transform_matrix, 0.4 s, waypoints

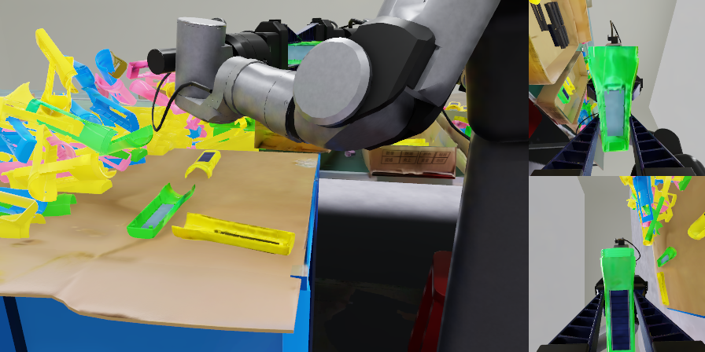R 352 -103 237, 42 91 0, -1 0 -100, 43. L 327 -83 236, -9 -100 5, 1 5 100, 42. Camera 25 683 261, 42 -85 -32, -90 -44 0
right matrix: 0.907 -0.005 0.421 0.352 -0.421 -0.002 0.907 -0.103 -0.004 -1.000 -0.004 0.237; gripper: 0.043
left matrix: 0.996 0.008 -0.085 0.327 -0.086 0.047 -0.995 -0.083 -0.004 0.999 0.048 0.236; gripper: 0.042

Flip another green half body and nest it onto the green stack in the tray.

right matrix: 0.907 -0.006 0.421 0.352 -0.421 -0.003 0.907 -0.103 -0.005 -1.000 -0.005 0.236; gripper: 0.025
left matrix: 0.996 0.008 -0.086 0.327 -0.086 0.048 -0.995 -0.082 -0.004 0.999 0.049 0.236; gripper: 0.029
